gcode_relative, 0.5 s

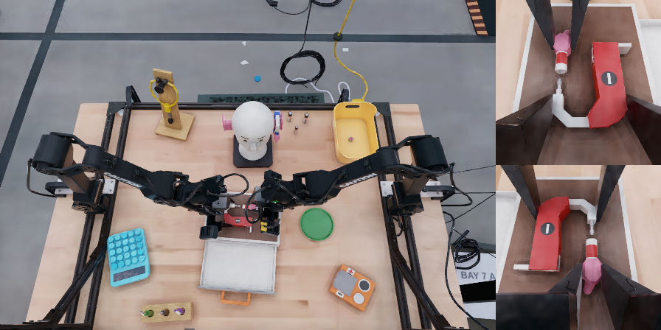R -14 -23 60, 5 64 -77, 100 -8 0, 18. L -35 51 59, -5 -64 -77, -100 7 1, 64. Camera -308 -17 1031, 40 2 -91, 1 -100 -1

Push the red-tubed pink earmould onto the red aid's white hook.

T1 G91 G1 X1.6 Y8.2 Z-1.0 A0.1 B-0.1 C0.4 S0.0
T2 G91 G1 X0.0 Y0.0 Z0.0 A0.0 B0.0 C0.0 S23.8
